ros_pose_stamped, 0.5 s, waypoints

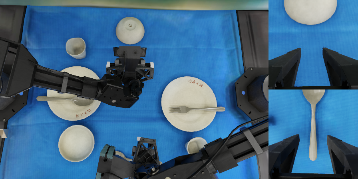R -225 -15 92, 2 18 -98, 99 -14 -1, 37. L 126 10 68, 82 0 -57, 0 -100 1, 29. Camera -137 6 678, 24 -2 -97, 1 -100 2
right_pose: {position: {x: -0.2246, y: -0.0149, z: 0.0919}, orientation: {x: -0.753, y: -0.651, z: -0.066, w: 0.063}}
right_gripper: {position: 0.0373}
left_pose: {position: {x: 0.1258, y: 0.0099, z: 0.0679}, orientation: {x: 0.885, y: 0.003, z: 0.465, w: 0.002}}
left_gripper: {position: 0.0292}

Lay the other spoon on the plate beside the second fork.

right_pose: {position: {x: -0.2253, y: -0.0068, z: 0.0220}, orientation: {x: -0.753, y: -0.652, z: -0.068, w: 0.060}}
right_gripper: {position: 0.0384}
left_pose: {position: {x: 0.1281, y: 0.0120, z: 0.0690}, orientation: {x: 0.884, y: 0.006, z: 0.468, w: 0.001}}
left_gripper: {position: 0.0303}
